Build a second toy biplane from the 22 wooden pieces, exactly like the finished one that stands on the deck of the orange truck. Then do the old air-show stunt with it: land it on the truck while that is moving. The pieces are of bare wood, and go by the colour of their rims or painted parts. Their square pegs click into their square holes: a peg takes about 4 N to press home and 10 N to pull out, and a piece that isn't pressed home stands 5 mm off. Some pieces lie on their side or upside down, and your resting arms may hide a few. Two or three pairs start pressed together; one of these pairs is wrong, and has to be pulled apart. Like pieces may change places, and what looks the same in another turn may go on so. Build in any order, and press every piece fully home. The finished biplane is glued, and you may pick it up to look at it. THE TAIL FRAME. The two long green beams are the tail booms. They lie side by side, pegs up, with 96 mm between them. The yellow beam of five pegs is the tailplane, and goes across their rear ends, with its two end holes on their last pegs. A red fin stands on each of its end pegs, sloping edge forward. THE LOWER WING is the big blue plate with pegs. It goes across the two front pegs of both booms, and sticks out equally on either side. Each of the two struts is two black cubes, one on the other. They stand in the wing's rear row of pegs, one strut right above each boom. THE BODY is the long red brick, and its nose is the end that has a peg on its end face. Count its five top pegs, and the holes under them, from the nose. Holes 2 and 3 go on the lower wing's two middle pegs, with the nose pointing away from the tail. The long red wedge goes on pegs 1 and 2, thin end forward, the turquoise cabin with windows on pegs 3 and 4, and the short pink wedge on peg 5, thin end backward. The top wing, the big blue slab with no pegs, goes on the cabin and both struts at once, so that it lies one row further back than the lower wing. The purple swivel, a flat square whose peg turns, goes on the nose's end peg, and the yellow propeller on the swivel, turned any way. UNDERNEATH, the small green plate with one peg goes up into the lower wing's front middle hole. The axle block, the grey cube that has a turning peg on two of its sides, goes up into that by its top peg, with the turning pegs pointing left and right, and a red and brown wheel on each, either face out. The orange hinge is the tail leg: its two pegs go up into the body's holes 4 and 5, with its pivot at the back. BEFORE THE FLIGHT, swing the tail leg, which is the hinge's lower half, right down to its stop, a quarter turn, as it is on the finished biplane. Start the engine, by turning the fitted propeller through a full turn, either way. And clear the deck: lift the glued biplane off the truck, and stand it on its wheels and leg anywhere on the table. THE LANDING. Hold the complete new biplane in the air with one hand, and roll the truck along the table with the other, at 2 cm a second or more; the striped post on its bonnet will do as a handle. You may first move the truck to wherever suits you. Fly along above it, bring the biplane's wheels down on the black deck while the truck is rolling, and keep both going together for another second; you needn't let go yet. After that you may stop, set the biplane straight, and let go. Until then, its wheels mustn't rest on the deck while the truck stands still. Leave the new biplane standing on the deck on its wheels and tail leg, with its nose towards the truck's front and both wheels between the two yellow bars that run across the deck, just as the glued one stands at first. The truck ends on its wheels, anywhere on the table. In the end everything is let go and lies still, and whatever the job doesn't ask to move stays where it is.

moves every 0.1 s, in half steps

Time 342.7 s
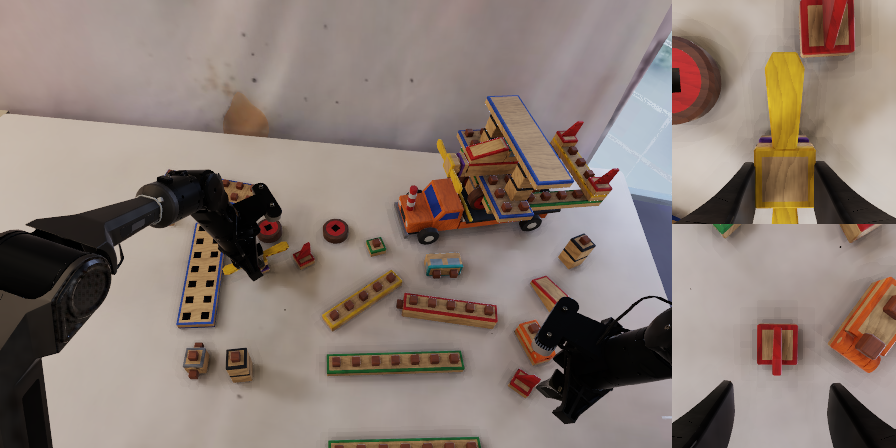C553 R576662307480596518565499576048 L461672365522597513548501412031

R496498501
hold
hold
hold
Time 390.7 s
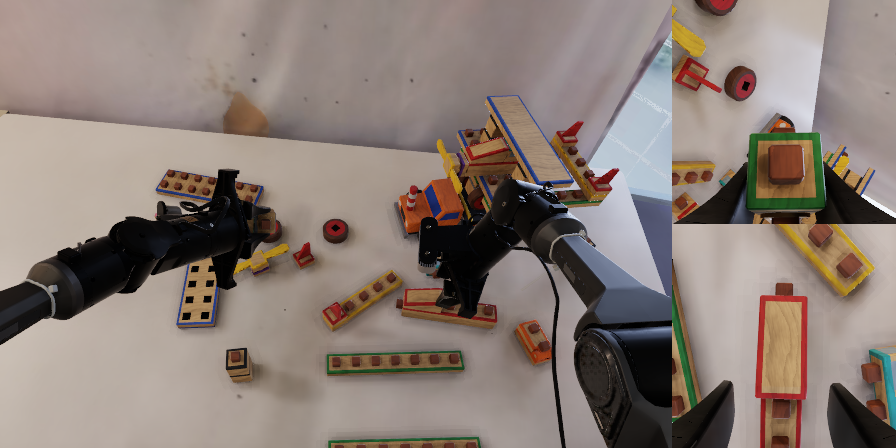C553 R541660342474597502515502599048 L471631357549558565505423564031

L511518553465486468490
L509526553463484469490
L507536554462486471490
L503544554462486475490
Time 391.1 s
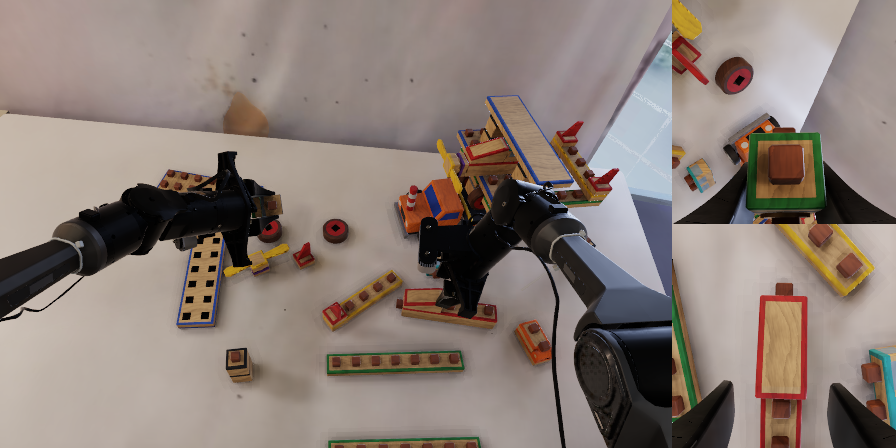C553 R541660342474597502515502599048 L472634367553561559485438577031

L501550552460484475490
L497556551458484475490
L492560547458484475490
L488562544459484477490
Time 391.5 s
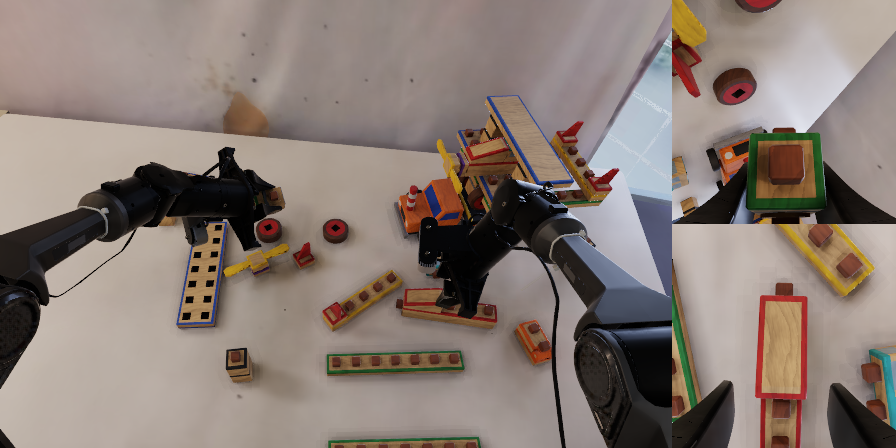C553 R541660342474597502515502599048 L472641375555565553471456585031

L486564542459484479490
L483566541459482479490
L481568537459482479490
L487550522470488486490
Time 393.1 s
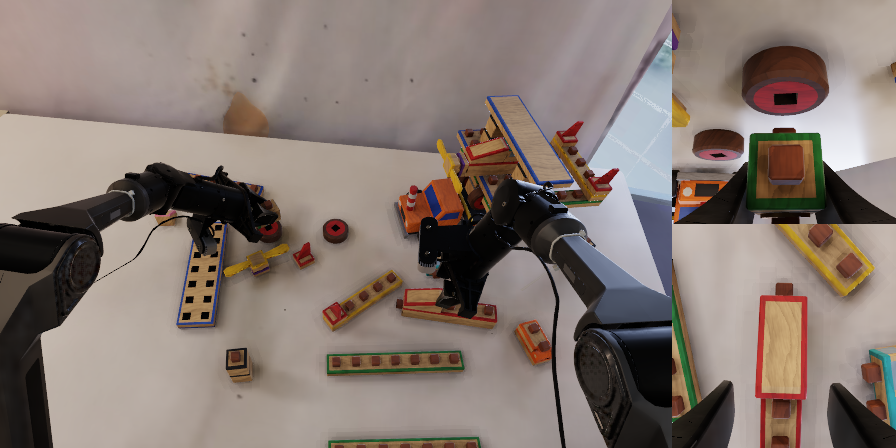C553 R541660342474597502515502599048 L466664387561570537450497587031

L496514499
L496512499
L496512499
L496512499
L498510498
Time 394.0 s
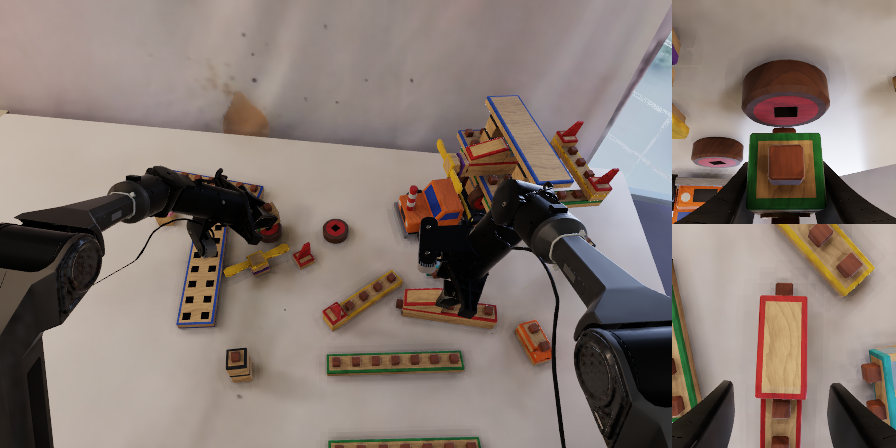C553 R541660342474597502515502599048 L466666387561570537450498586031

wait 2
L500500498498504500490
L500500498498506500490
L500500498498510500490
L500498498500512500490
L499498496500512500490
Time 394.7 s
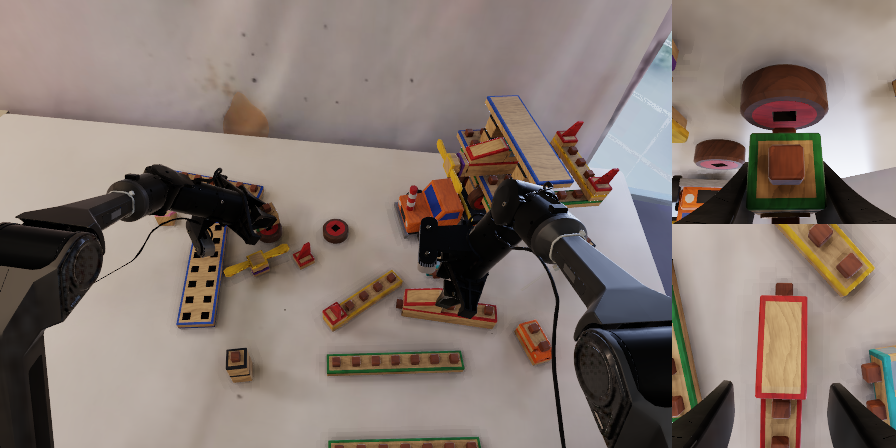C553 R541660342474597502515502599048 L465666387562571535452499588031

L499498496500512500490
L500498498500514502490
L500498498500514502490
L499498496500514502490
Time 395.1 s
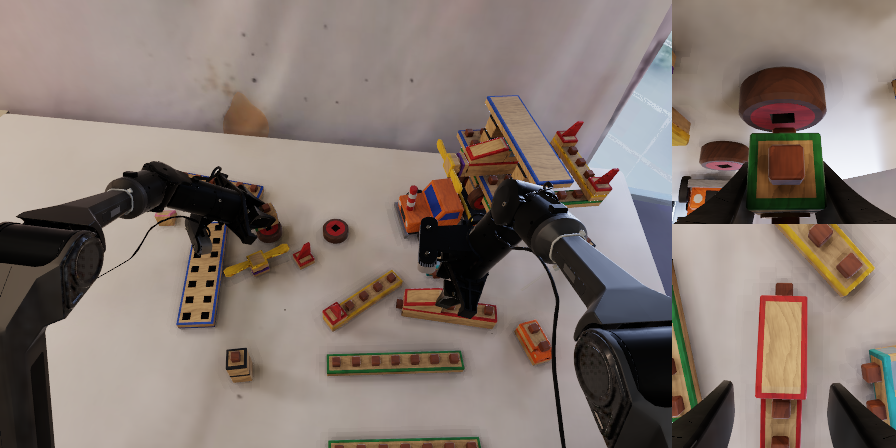C553 R541660342474597502515502599048 L465667387563570532456499590031

L499498496500514502490
L500502498500510502490
L500506500500506500490
L502506498
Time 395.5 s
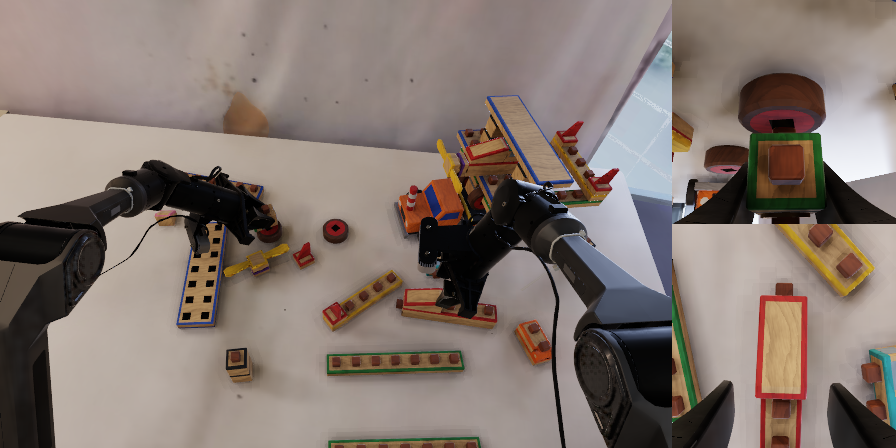C553 R541660342474597502515502599048 L465668387564571529459499591031

hold
L504496499
L504496499
L504496499
L502496500
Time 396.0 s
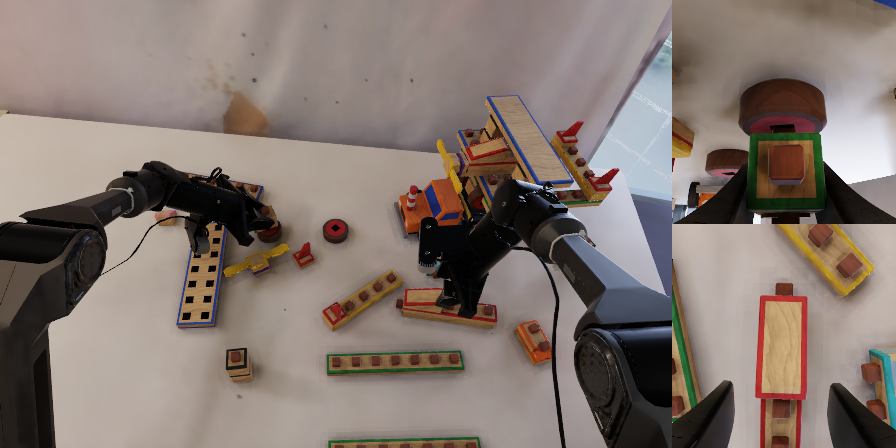C553 R541660342474597502515502599048 L465668387564571529460499592031

L502496500
hold
hold
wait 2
L500500500500488500490
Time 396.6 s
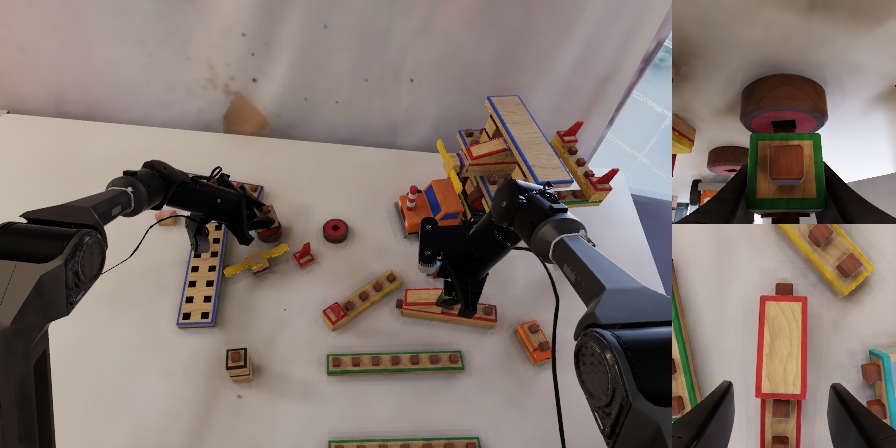C553 R541660342474597502515502599048 L465668387565571529460499592031

L500500498500476500490
L502500498500466500490
L502496502502462500490
L506498501502474500490
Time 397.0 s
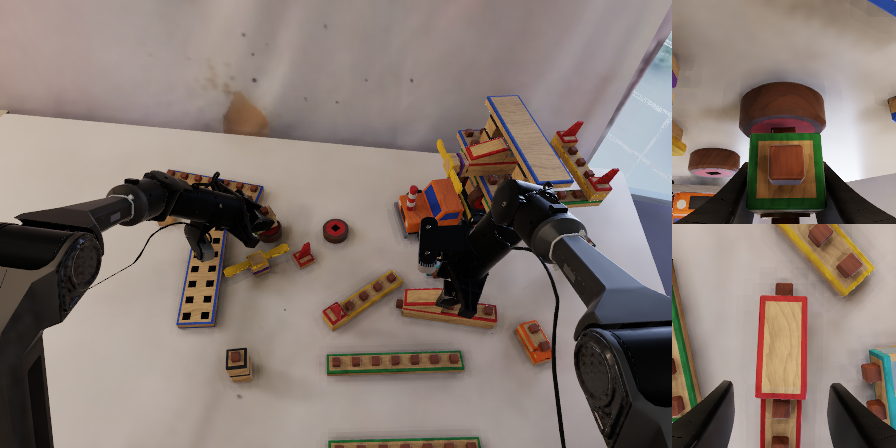C553 R541660342474597502515502599048 L464668386560571537448499586031

L504500501500486500490
L502502500500494500490
L502504498
L502506498
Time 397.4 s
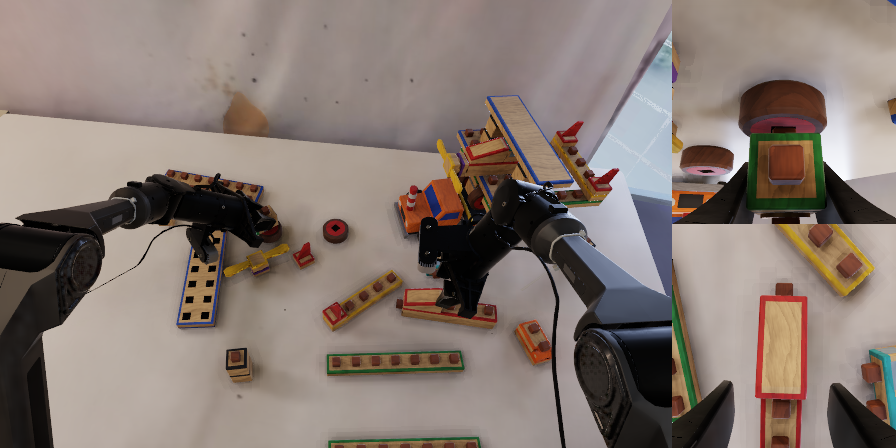C553 R541660342474597502515502599048 L464668387559570540444499583031

L502508498
L500508498
L500506498
L502508498
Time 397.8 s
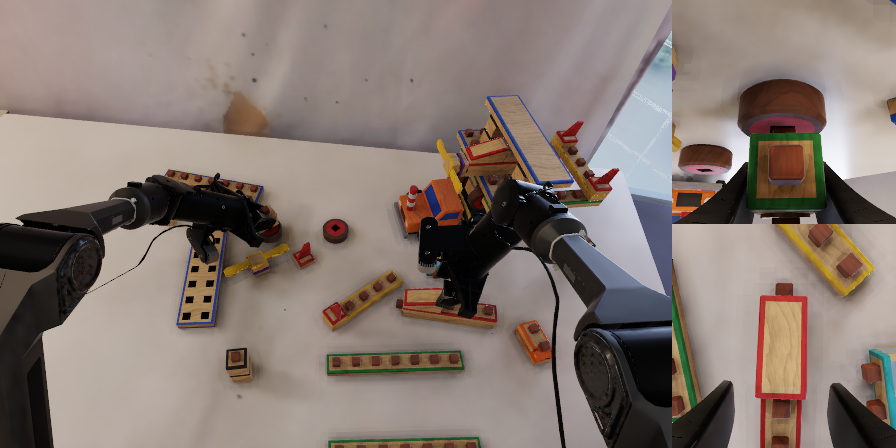C553 R541660342474597502515502599048 L464668387559570541443499582031

L501508496
L502506498
L501506496
L501506496
L501506496
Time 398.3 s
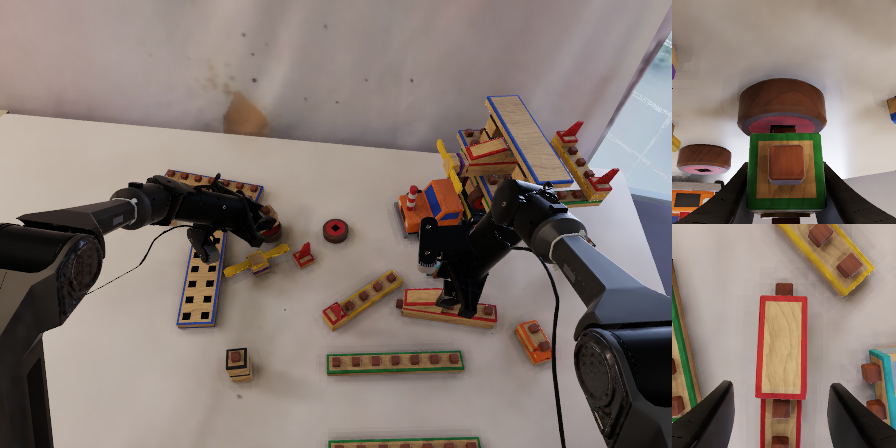C553 R541660342474597502515502599048 L465668387558570541443499582031

L499506496
L499506496
L499506496
L500504498
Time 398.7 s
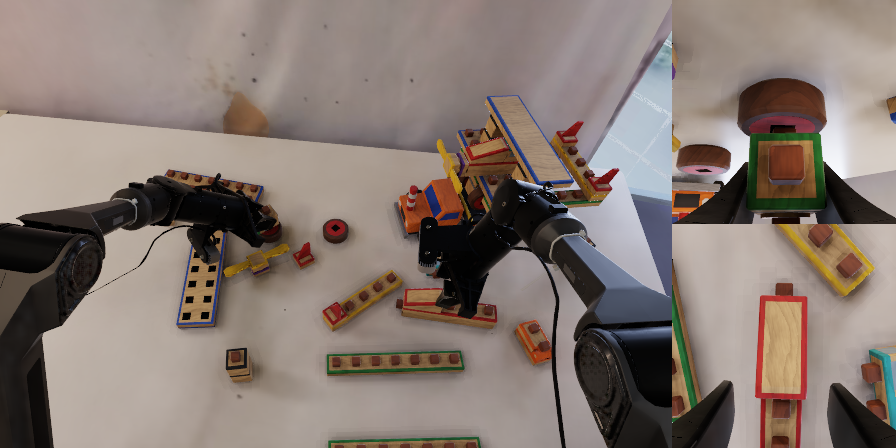C553 R541660342474597502515502599048 L465668387558570542443499582031

L500504498
L500504498
L500504498
L500504498
L500504498
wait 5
L500488500
L500474502
L500476502
L500480502502498500490
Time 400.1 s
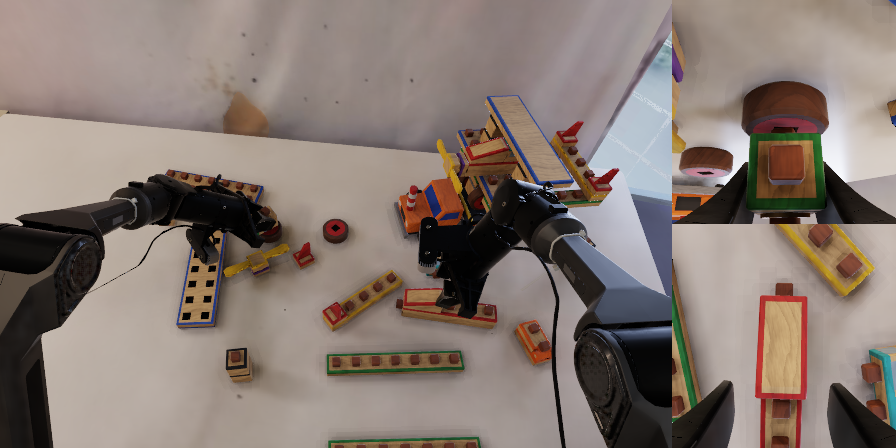C553 R541660342474597502515502599048 L464668386557572541442499582031

L501484504
L503486506
L503486508
L501486508
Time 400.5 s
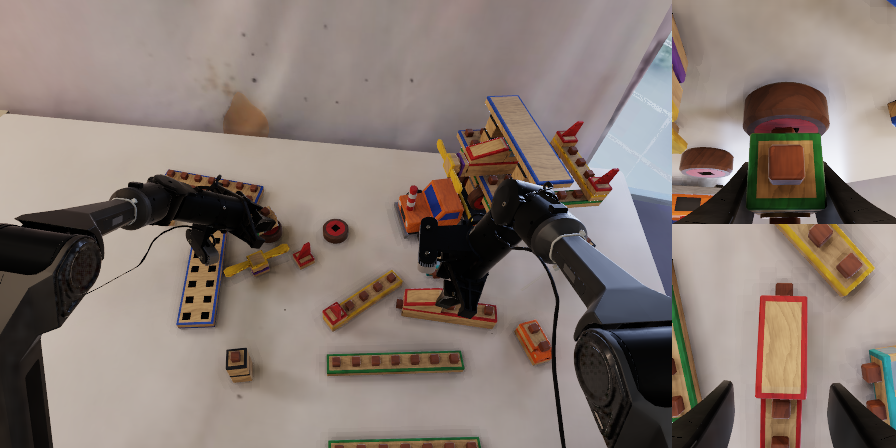C553 R541660342474597502515502599048 L464668386557572541442499582031

L501486508
L501484508
L503486508
L501486508
L501486506
L501486506
L501488506
L501488506
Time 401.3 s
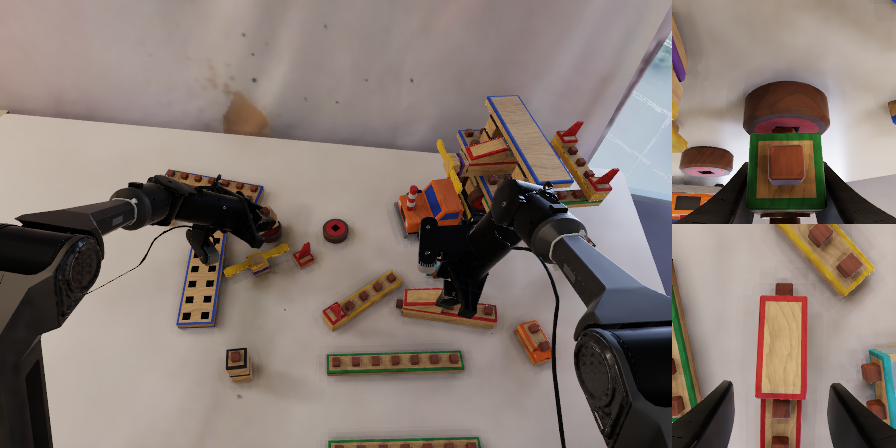C553 R541660342474597502515502599048 L464668386557571541442499581031

L501490506
L501490504
L501490504
L501492504
L501492504
L500494502
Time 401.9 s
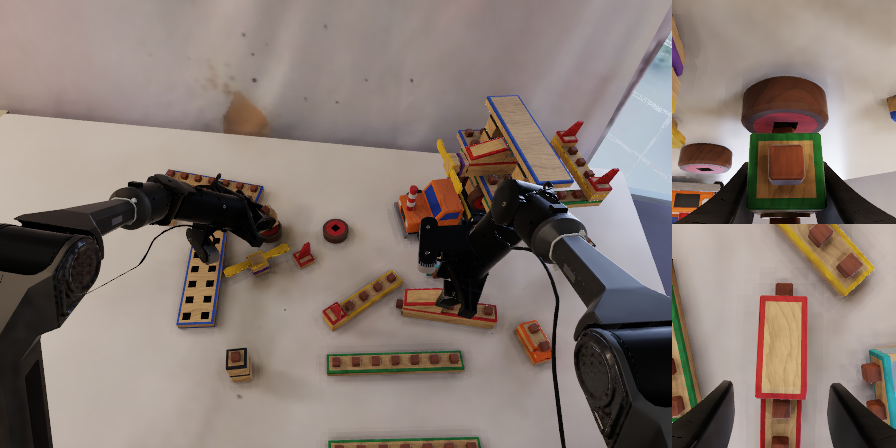C553 R541660342474597502515502599048 L465668386557571542442499581031

L500496502
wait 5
L500502498
L500504498
L500506498
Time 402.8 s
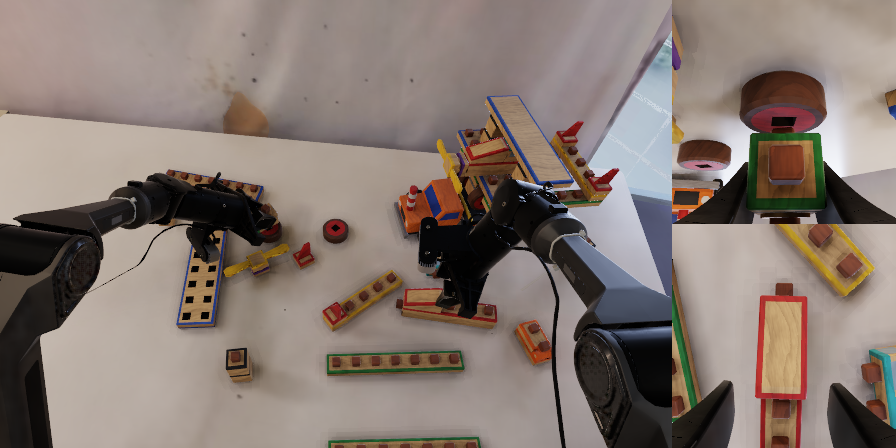C553 R541660342474597502515502599048 L465667387557571542442499581031

L500508498
L500510498
L500512498
L498514498
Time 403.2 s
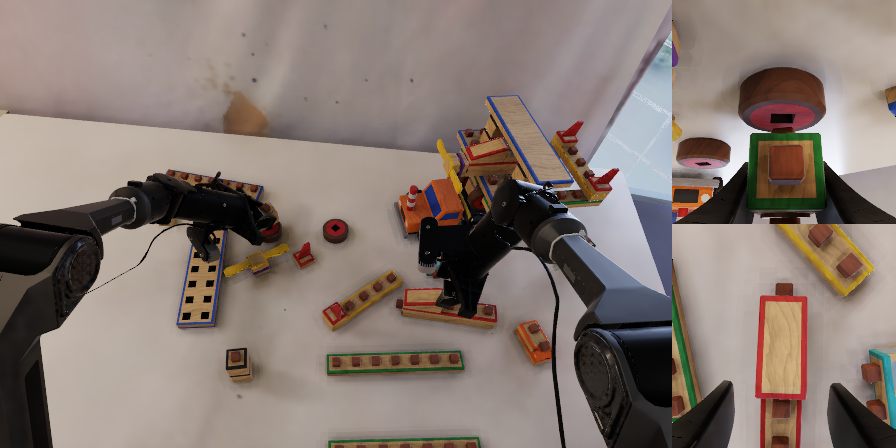C553 R541660342474597502515502599048 L465667387557570542442498581031

L497518496
L497520496
L497520496
L497520494
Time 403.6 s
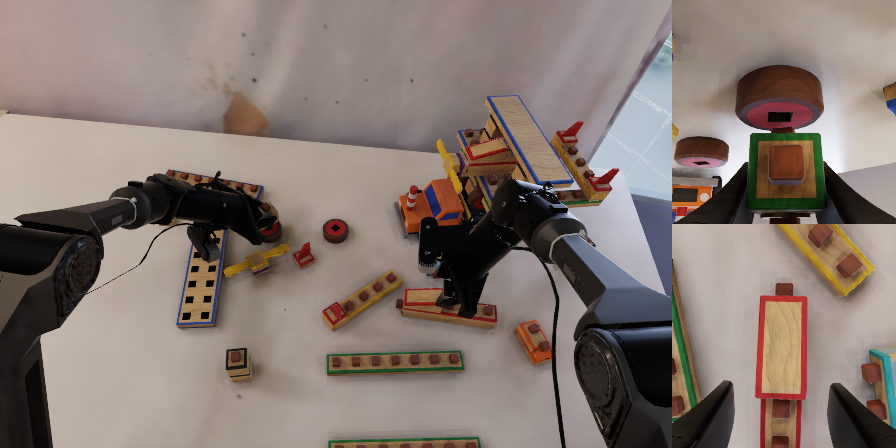C553 R541660342474597502515502599048 L465667387558569543442498581031

L497520494
L497518494
L497518494
L497516494
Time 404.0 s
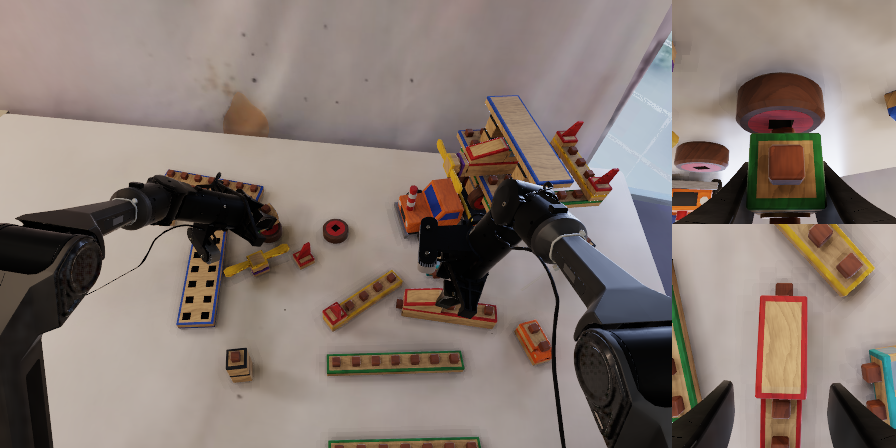C553 R541660342474597502515502599048 L465668387557570543442498581031

L499510496
L500506498
L500504498
L500504498
L500504498
L500504498
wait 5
L500490500
L500476500
L500480500
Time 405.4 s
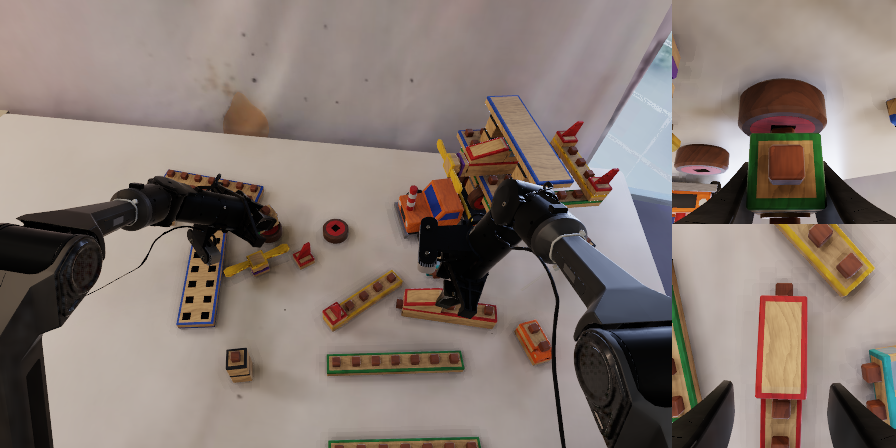C553 R541660342474597502515502599048 L464668387557571542441499581031

L500482500500498500490
L502486502
L502488502
L502488502
L502488502
L502488502
L502488502
L502488502
L503488504
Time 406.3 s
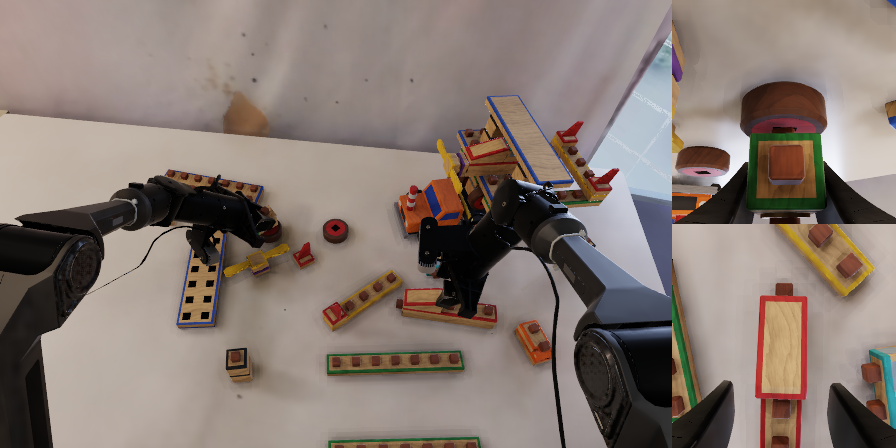C553 R541660342474597502515502599048 L464668386556571542441499581031

L503490504
L503490504
L501492504
L501494504
L500494502
L500496502
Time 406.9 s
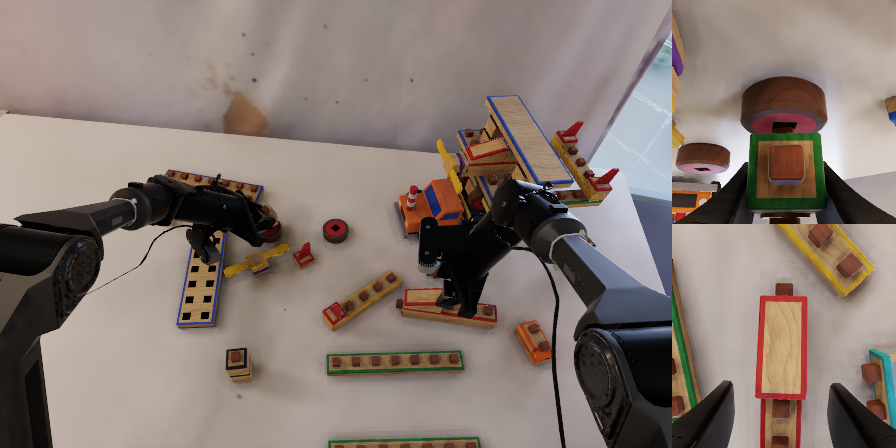C553 R541660342474597502515502599048 L464668386556571542441499581031

L500496502
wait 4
L502502498
L504502497498502498490
L504504497
L504504497
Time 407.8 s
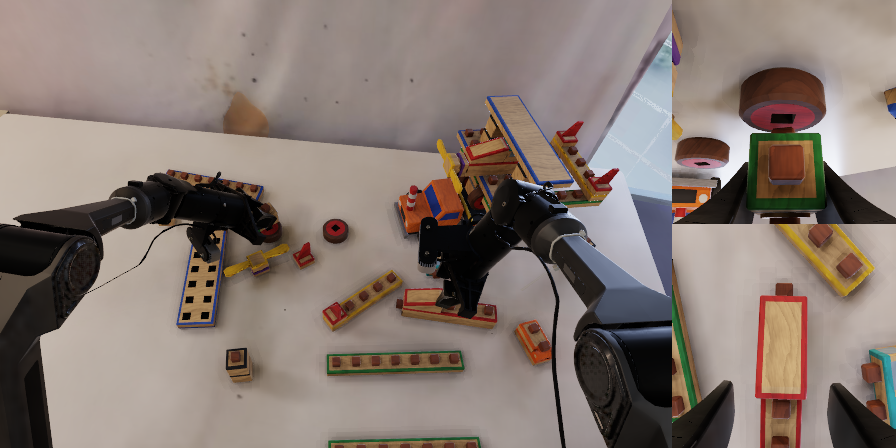C553 R541660342474597502515502599048 L465667387557570543441499581031

L501506496
L499508496
L499508496
L501508496
L502506498
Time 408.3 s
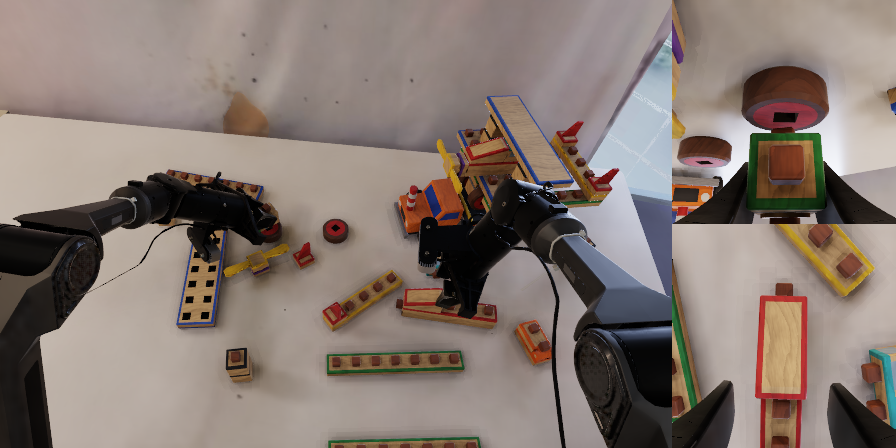C553 R541660342474597502515502599048 L465666387557570542441499581031

L500506498
L500506498
hold
hold
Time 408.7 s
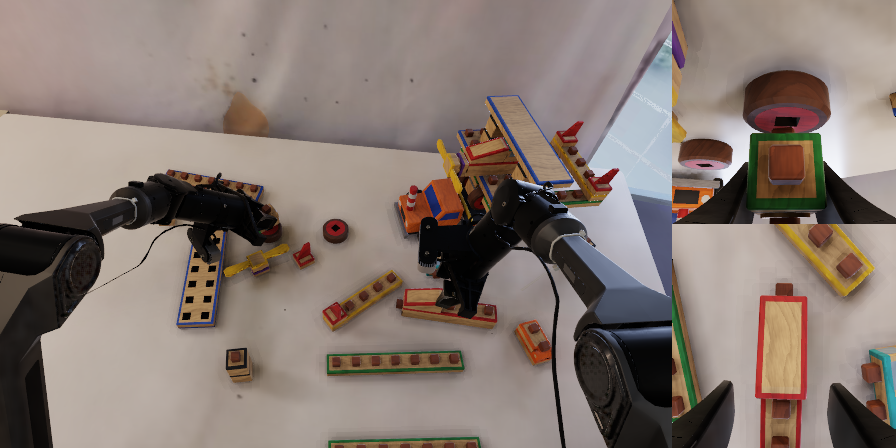C553 R541660342474597502515502599048 L465667387557571542441500581031

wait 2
L498500500502498502490
L496500503
L494500503
L496500503
L496500503
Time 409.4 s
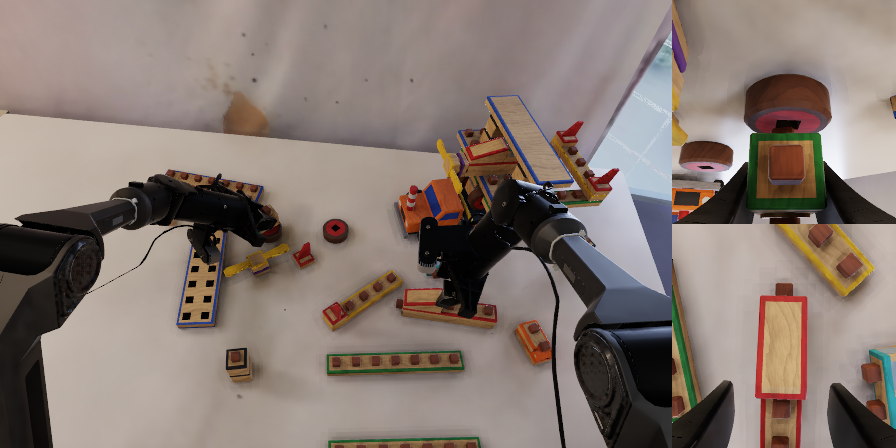C553 R541660342474597502515502599048 L465668386557571541442500581031

L496500503
L497498505
L497498505
hold
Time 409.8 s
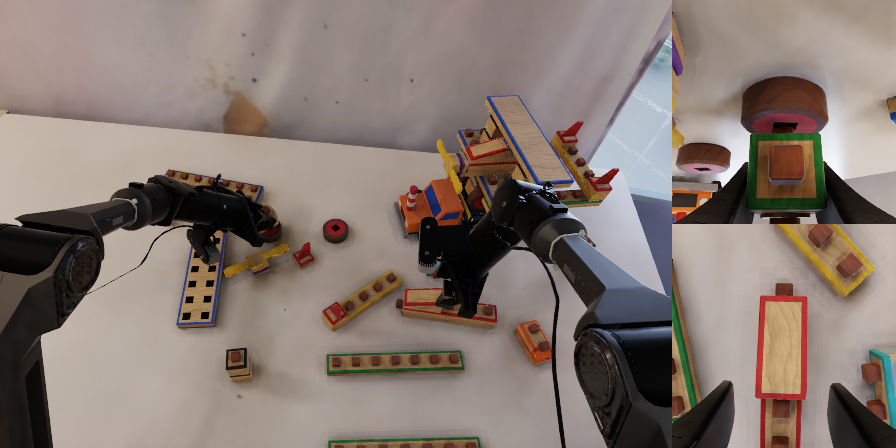C553 R541660342474597502515502599048 L465668387557571542441499581031

hold
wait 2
L500500500500514500490
L500500498500528502490
L502500498500540502490
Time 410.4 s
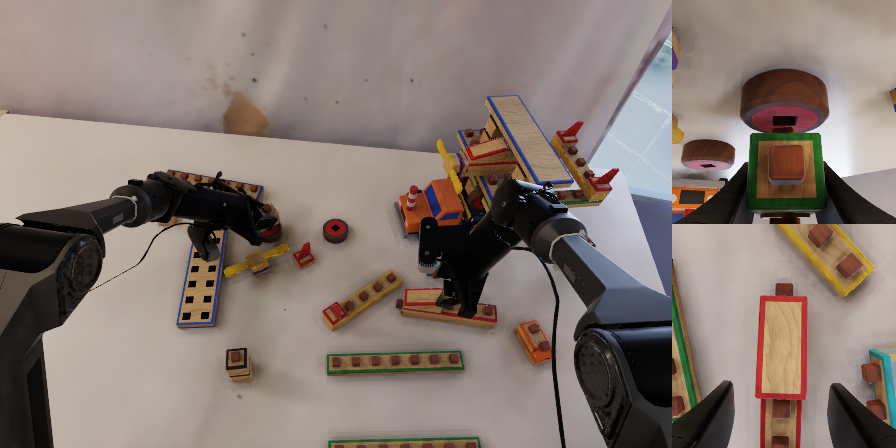C553 R541660342474597502515502599048 L465667387560570539447499585031

L497504494500546502490
L495508493498548502490
L495508491499548504490
L495510493498534502490
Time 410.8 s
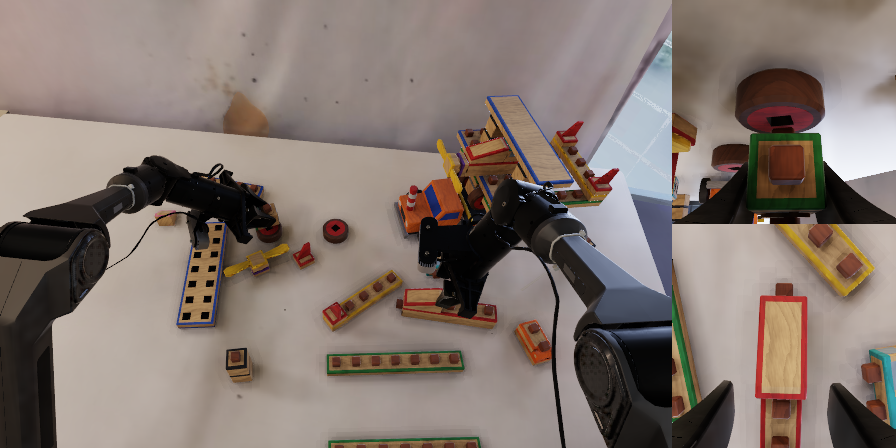C553 R541660342474597502515502599048 L466667387567570525466498594031

L495510493498520502490
L495510495498508502490
L495510497
L496508499
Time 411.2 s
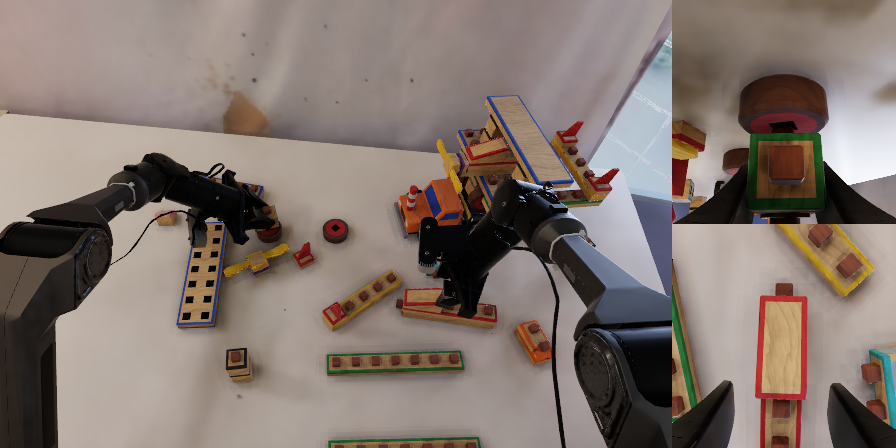C553 R541660342474597502515502599048 L466668387568570521472499596031

L496508499
L496506499
L496506499
L496506499
L496506499
L496506499
L496504499
L496504499
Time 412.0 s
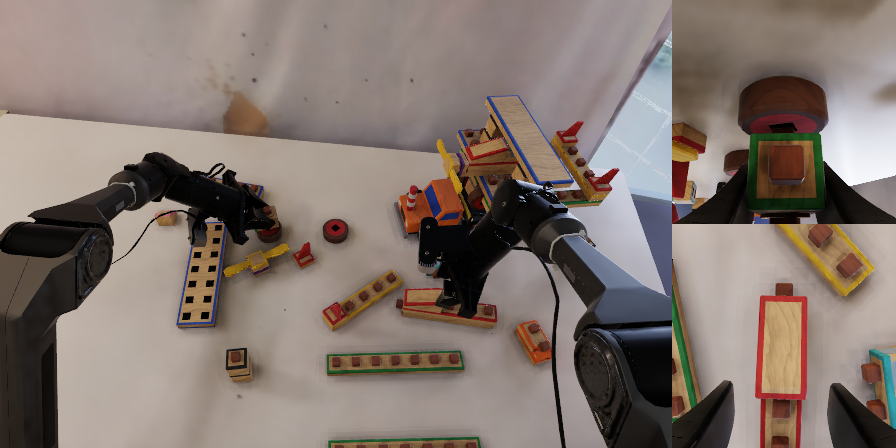C553 R541660342474597502515502599048 L466668387568570520474498596031

L496504499
L496504499
L498504498
L498504498
L498504498
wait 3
L500492498
L499482496
L497486496
L497488496498502500490
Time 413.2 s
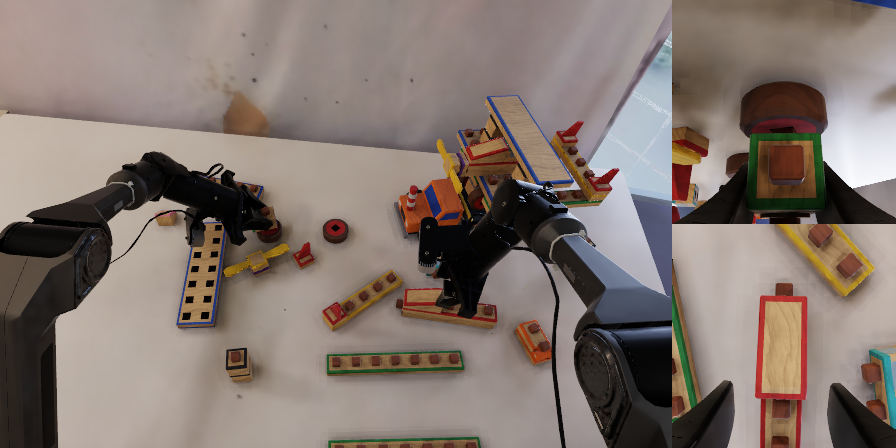C553 R541660342474597502515502599048 L465669386568571519474498597031

L502490498
L506488501
L508486503
L509486505
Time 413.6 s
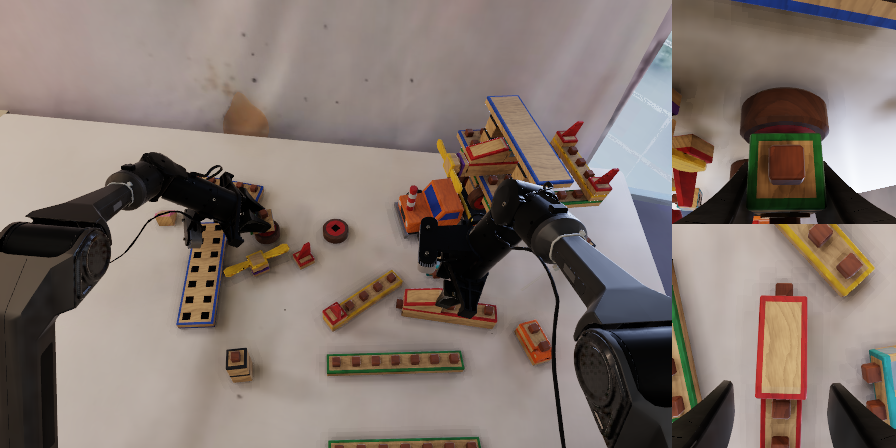C553 R541660342474597502515502599048 L464670386567572518475499597031

L509484505
L509484505
L509482505
L509482505
L508484503
L508486503
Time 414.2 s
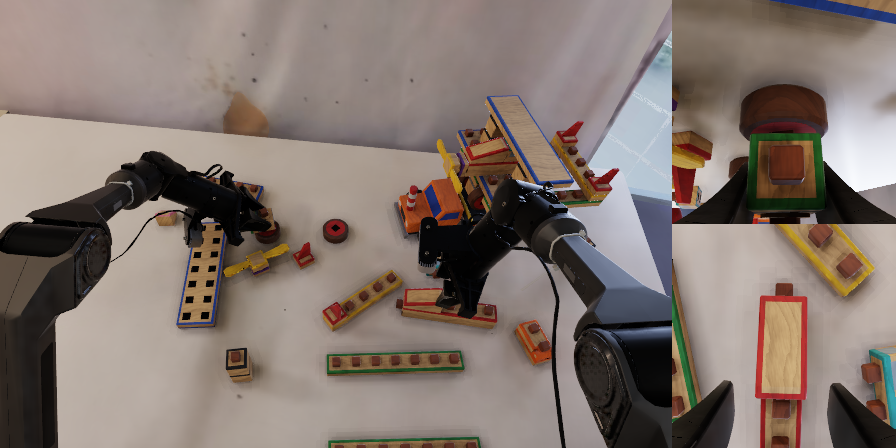C553 R541660342474597502515502599048 L464669386567572518475500597031

L506490501
L506490501
L506492501
L504492501
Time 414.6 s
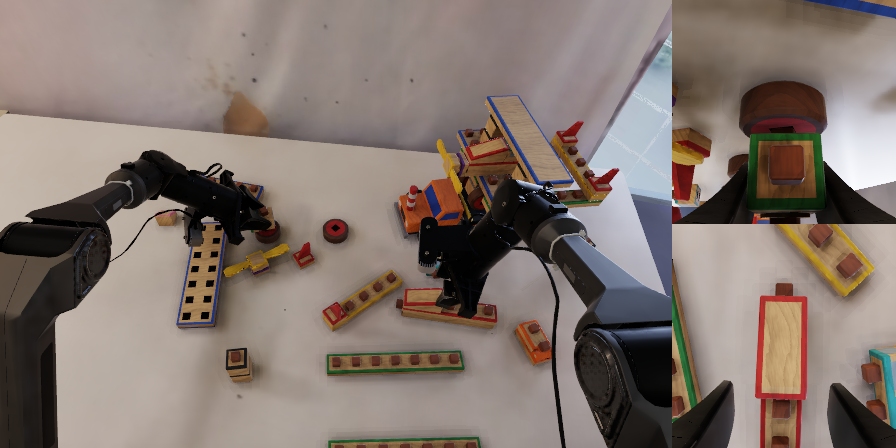C553 R541660342474597502515502599048 L464668386567572518475499597031

L502496502
hold
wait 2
L501498496
L503496494500502498490
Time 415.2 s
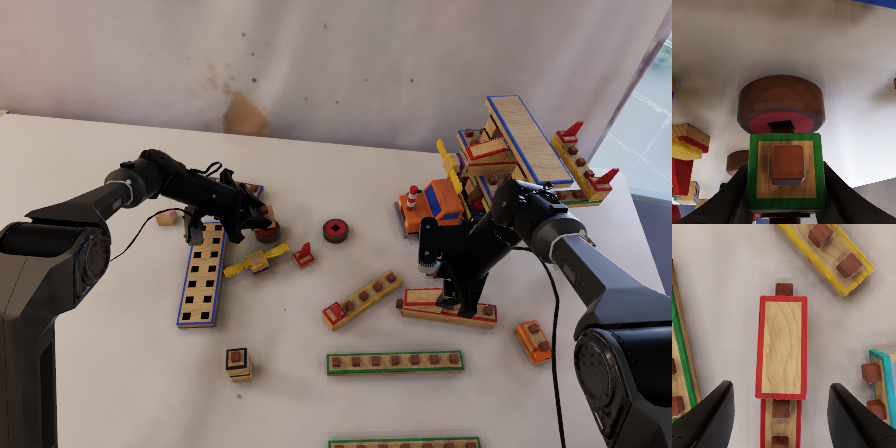C553 R541660342474597502515502599048 L464667387568571519475499597031

L503498494
L501504494
L499508494
L499508494
L499508494
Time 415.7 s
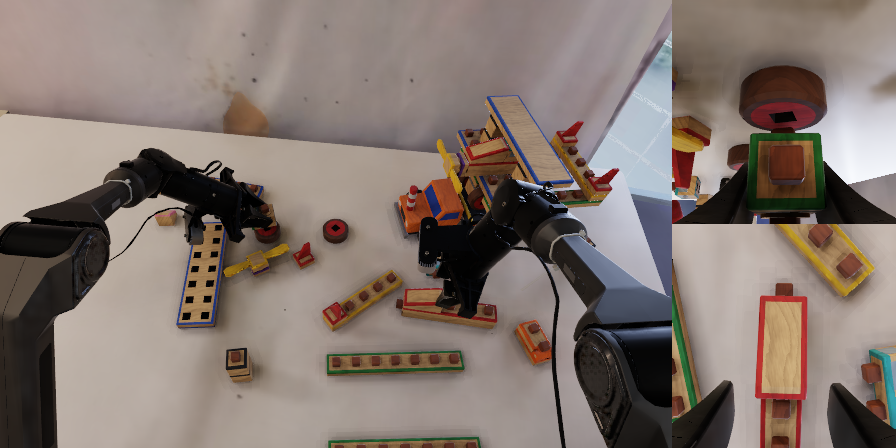C553 R541660342474597502515502599048 L465667386569570518475499597031

L499506494
L499504496
hold
hold
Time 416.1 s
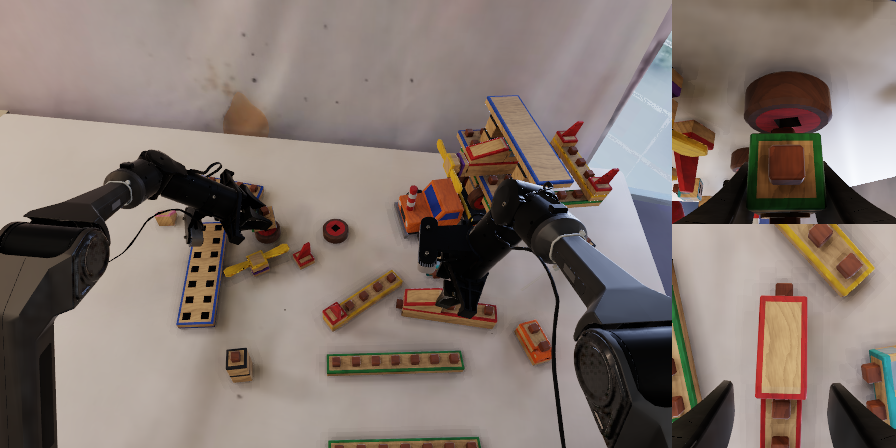C553 R541660342474597502515502599048 L464667386569571518475500597031

hold
L498500500
L498502500500500502490
hold
L498502502
L496502503
L498502502
hold
hold
L498502502
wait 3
L498502502
L498504502
L498506500
L498508500
L500510500
L500510500
L500512500
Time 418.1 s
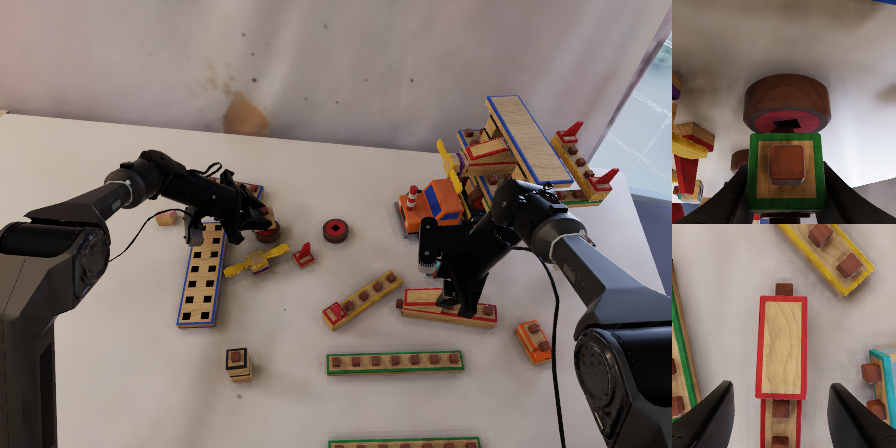C553 R541660342474597502515502599048 L464668386568571518476499597031

L500514500
L500512500
L500510500
L500508500
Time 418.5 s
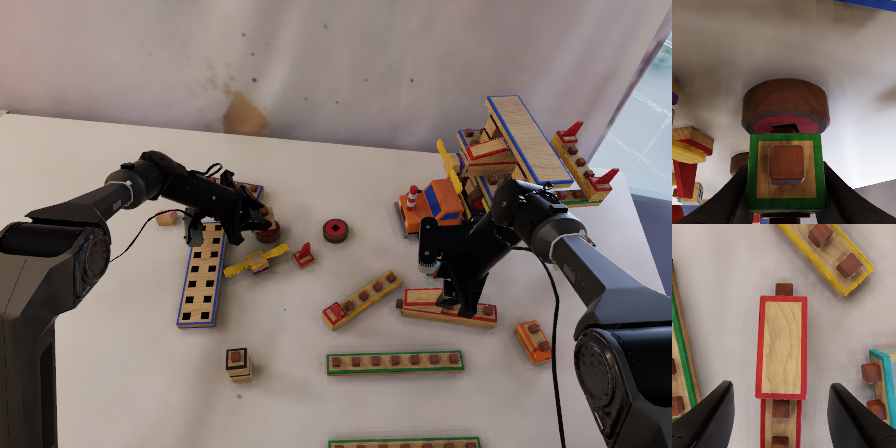C553 R541660342474597502515502599048 L464668386568571518476499597031

L500508500
L500506500
L500506500
L500506500
L500506498
L500506498
L500506498
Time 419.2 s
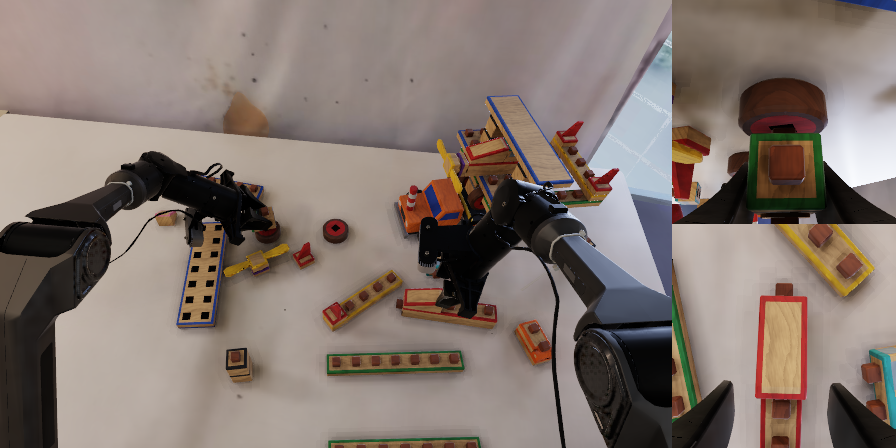C553 R541660342474597502515502599048 L464668386568571518475499597031

L500506498
L500504498
L500504498
L500504498
L500504498
L498504498
L498504498
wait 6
L500490500
L498476500502498500490
L498480500500500500490
L498484498
L500486500
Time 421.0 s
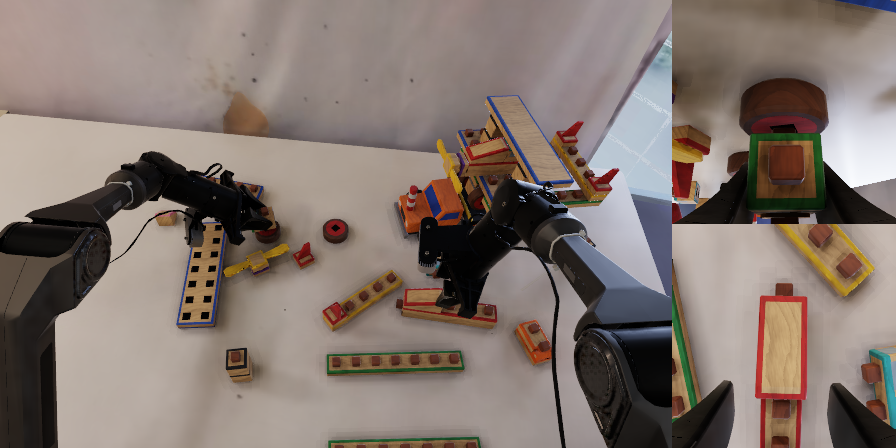C553 R541660342474597502515502599048 L464668386568571518474499597031

L500488502
L500488502
L500486502
L500486502
L500488502
L500488500
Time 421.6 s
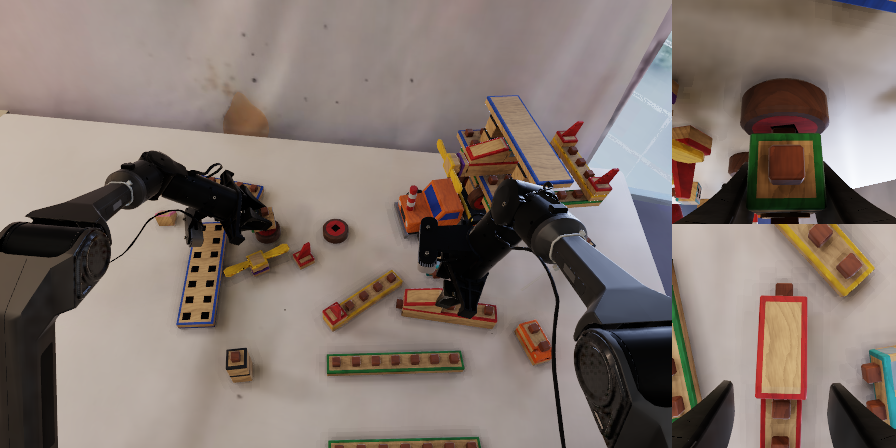C553 R541660342474597502515502599048 L464668386568571518475500597031

L500488502
L500490502
L501490504
L501490504
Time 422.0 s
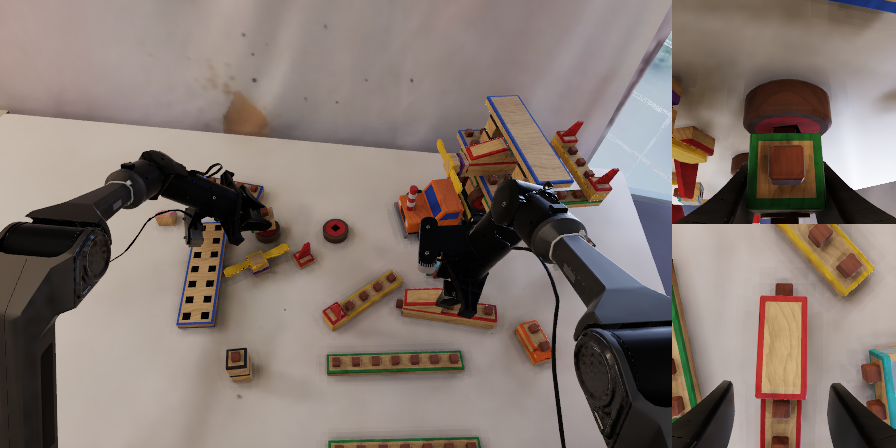C553 R541660342474597502515502599048 L464668386568571517476500597031

L501490504
L501492504
L501492504
L500492502
L500494502
L500494502
L500496502
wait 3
L500500500502490500490
L500502500502482498490
L500506500502474498490
